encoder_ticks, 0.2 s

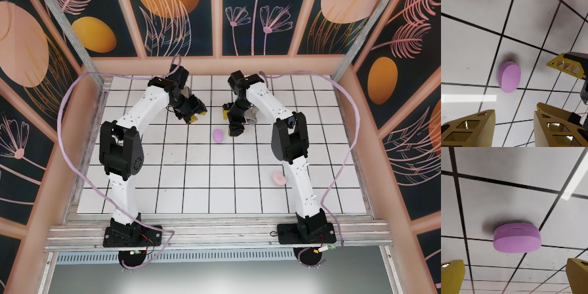R joints 24 140 129 -74 -22 104, 421 -41 76, -9 37 -92, -98 -20 2, 78. L joints -21 118 105 -56 24 -45, 423 73 146, 16 -49 -86, 30 -80 51, 27. Camera -164 1 953, 48 -1 -88, -2 -100 0
2324,3638,3516,1203,1795,3229,78,1809,3396,3243,1411,2321,1531,27

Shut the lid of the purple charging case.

done
